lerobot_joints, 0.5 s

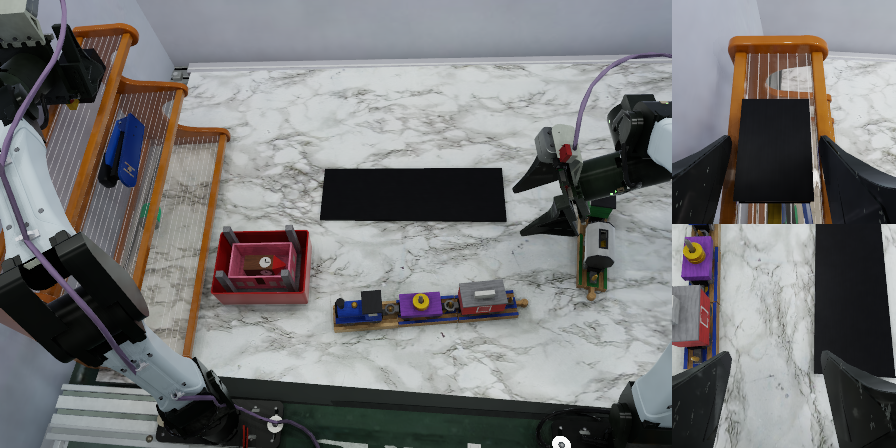R joints 0 102 77 -69 -64 -100, 318 -164 133, -5 90 -43, 100 7 4, 74. L joints 35 97 101 -27 31 12, 441 518 328, 94 4 -33, 4 -100 1, 70. Camera -128 5 865, 49 14 -86, 8 -99 -12
{"right_j1.pos": -0.3, "right_j2.pos": 102.5, "right_j3.pos": 77.2, "right_j4.pos": -69.4, "right_j5.pos": -64.0, "right_j6.pos": -99.7, "right_grip.pos": 87, "left_j1.pos": 35.1, "left_j2.pos": 96.6, "left_j3.pos": 100.7, "left_j4.pos": -26.6, "left_j5.pos": 31.5, "left_j6.pos": 11.8, "left_grip.pos": 82}

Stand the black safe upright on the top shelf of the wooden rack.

{"right_j1.pos": -0.3, "right_j2.pos": 102.5, "right_j3.pos": 77.2, "right_j4.pos": -69.4, "right_j5.pos": -64.0, "right_j6.pos": -99.7, "right_grip.pos": 87, "left_j1.pos": 40.5, "left_j2.pos": 90.8, "left_j3.pos": 106.2, "left_j4.pos": -39.9, "left_j5.pos": 36.6, "left_j6.pos": 14.6, "left_grip.pos": 82}
